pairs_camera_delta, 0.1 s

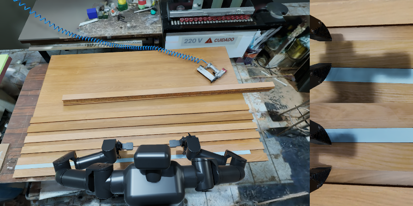R 225 363 1389, 0 49 87, -7 -87 49, 44. L -275 388 1374, 0 49 87, 6 87 -49, 43. Camera 1424, 0 -50 -87

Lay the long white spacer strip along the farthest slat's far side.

R: position x=+1 y=+18 z=-8 rotation rx=-0.7 ry=+0.2 rz=+0.0 grip=-1 | L: position x=+3 y=+21 z=-9 rotation rx=-0.5 ry=+0.2 rz=+0.1 grip=-1
